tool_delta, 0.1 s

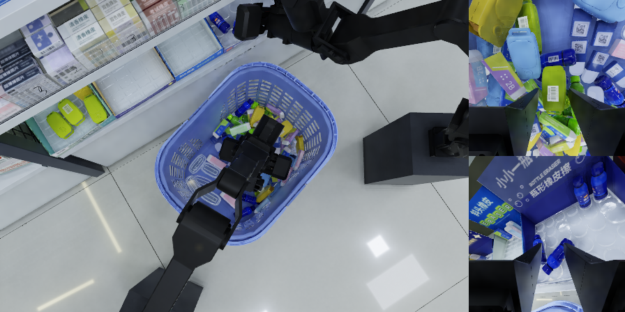R 28 694 413, -67 49 56, 74 55 39, 28. L 62 987 141, 13 98 13, -94 8 33, 39. Camera 1058, 0 99 15, 100 0 0

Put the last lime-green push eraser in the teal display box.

R500500500500500500501 L500500508500500500502
